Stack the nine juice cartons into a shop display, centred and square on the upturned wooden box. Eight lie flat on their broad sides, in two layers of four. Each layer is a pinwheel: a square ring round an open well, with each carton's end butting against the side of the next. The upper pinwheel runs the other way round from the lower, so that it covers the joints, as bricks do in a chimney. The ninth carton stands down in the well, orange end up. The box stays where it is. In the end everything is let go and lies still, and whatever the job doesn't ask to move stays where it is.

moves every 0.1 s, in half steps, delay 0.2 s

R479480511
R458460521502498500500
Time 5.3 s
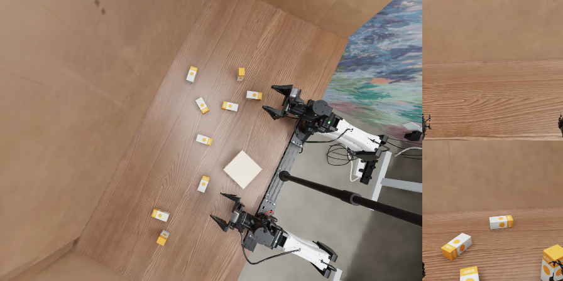C586 R561694311409503541541508591091 L508694200411506546546504589091

R439480531498498489500
R432482535499498487500
R427488538497498487500
R427492538499498485500
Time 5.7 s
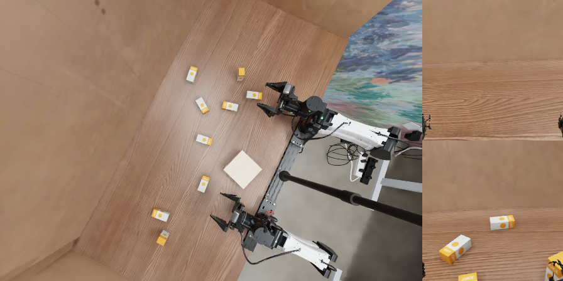C586 R552694315409509540541507591091 L508694200411506546546504589091

R429490541499496487500
R427488540501496488500
R425484540502496490500
R425484540502496490500
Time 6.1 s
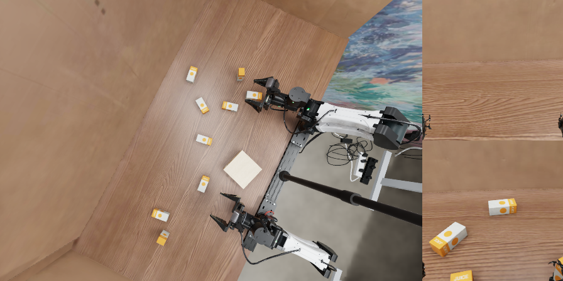C586 R543700320411524538541507591091 L508694200411506546546504589091

R424486542502496490500
R424490542500496490500
R426494542501496488500
R426496542501496488500
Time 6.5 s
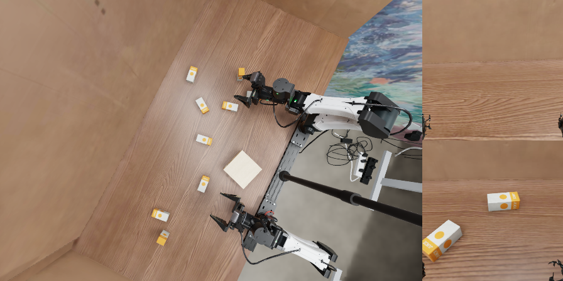C586 R532704326413535535539505592091 L508694200411506546546504589091

R424494544501496488500
R424496544501498488500
R424494546500498490500
R424496546500498490500
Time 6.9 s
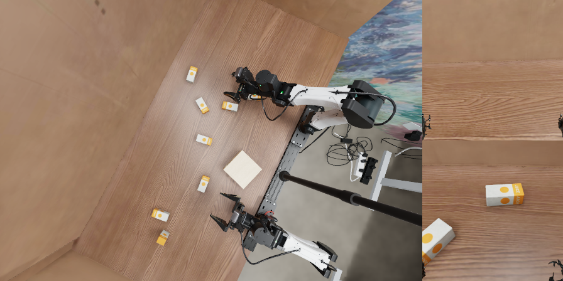C586 R519709331418548532538504592091 L508694200411506546546504589091

R424496546501496488500
R424498546501496488500
R424496546501496488500
R422498545501496488500
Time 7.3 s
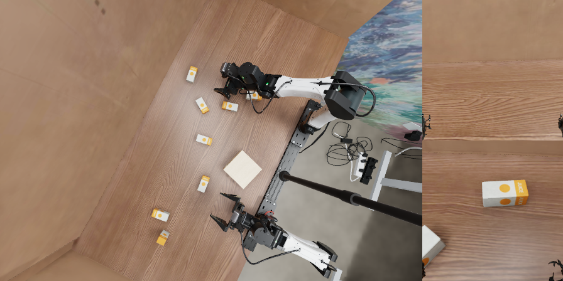C586 R510713336423558529537503593091 L508694200411506546546504589091

R422498545500496490500
R422498545500496490500
R424498546501496488500
R421498547501496488500
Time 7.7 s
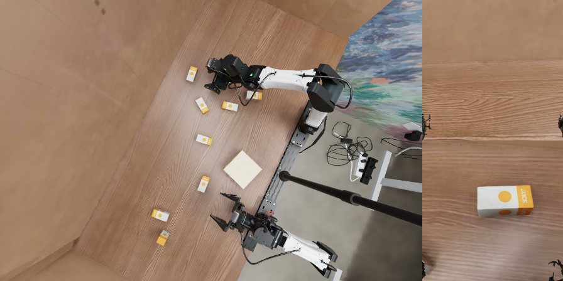C586 R499718341430567525536502593091 L508694200411506546546504589091

R421496547501496488500
R421496547501498488500
R424494546502498492500
R428490543503498497500
